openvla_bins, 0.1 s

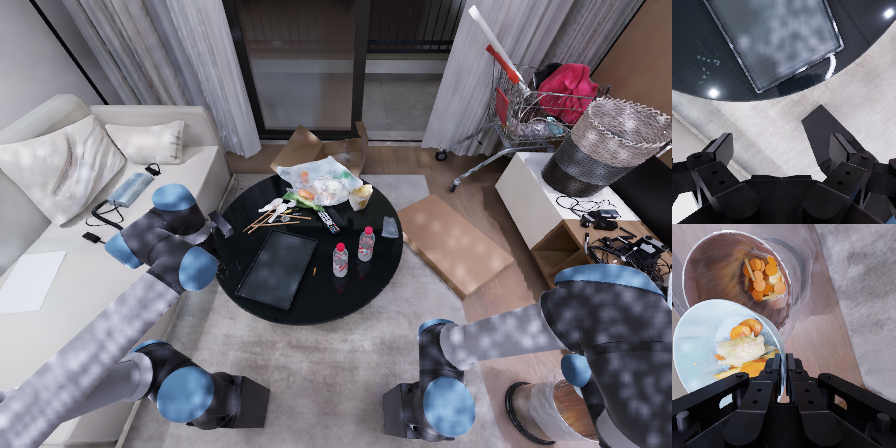R 801 510 831, 19 52 84, -90 -26 36, 4. L -369 127 786, -1 66 76, 70 54 -46, 85. Camera 1000, -1 -62 -78

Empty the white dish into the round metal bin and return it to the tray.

128 128 128 128 128 128 1 128 128 128 128 128 128 255
